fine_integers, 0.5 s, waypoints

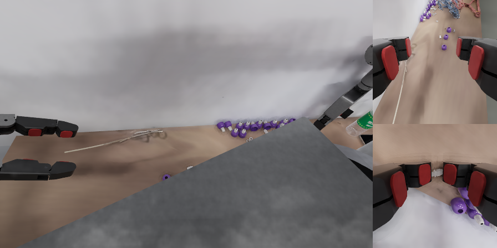R 279 -809 8, 0 0 -100, -15 99 0, 4. L 471 189 309, -13 -78 -61, -98 19 -4, 106. Base. Head -25 55. Camera 126 -28 778, 50 -22 -84, -42 -91 -1
27947,-80925,797,2417,-31311,-70,449,47137,18861,30884,14756,-18292,7659,10600,0,0,0,-4361,9599

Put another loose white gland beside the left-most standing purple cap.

27257,-80821,4283,2474,-31239,-60,0,47143,18850,30878,14751,-18298,7670,10556,0,0,5,-4343,9573
